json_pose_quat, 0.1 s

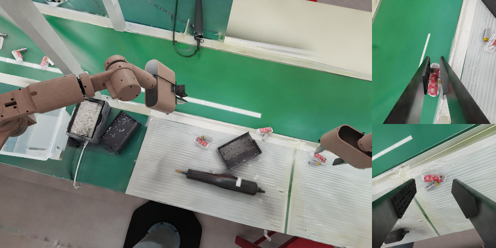R 511 -519 65, 1 -1 -100, -38 -92 0, 60. L 604 5 69, 21 -47 -86, -96 -25 -10, 15. Camera 267 -85 881, 29 7 -96, 23 -97 0
{"right": {"position": [0.511, -0.519, 0.065], "rotation": [0.002, 0.981, -0.196, 0.003], "gripper": 0.060}, "left": {"position": [0.604, 0.005, 0.069], "rotation": [0.122, 0.753, -0.602, 0.236], "gripper": 0.015}}

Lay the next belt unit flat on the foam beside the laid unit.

{"right": {"gripper": 0.059}, "left": {"position": [0.532, -0.022, 0.065], "rotation": [0.153, 0.672, -0.691, 0.216], "gripper": 0.000}}
